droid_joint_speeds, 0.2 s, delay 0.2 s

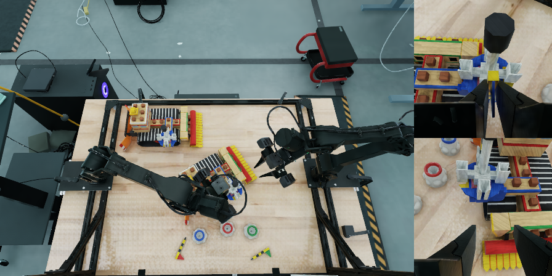R joints -1 55 44 -36 -12 -24, -33 -175 180, -22 64 -73, 90 43 10, 33. L joints -21 119 104 -45 -32 -45, -102 -49 177, 35 -60 -72, -85 -53 2, 7. Camera -304 19 1016, 43 -1 -90, -1 -100 0

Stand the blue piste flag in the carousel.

[0.00, 0.00, 0.00, 0.00, 0.00, 0.00, 0.57, 0.01, -0.01, -0.01, 0.00, 0.04, -0.01, 0.68]
